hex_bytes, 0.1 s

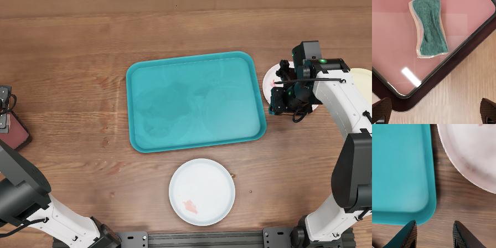R 237 829 325, -21 98 3, 98 21 2, 32. L -516 792 308, -33 93 16, -1 -18 98, 75. Camera 923, -2 94 33, 100 2 0

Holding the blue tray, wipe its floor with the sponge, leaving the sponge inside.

7FD7E98327F67ED7DCA9A84F82A85B8388167B3314
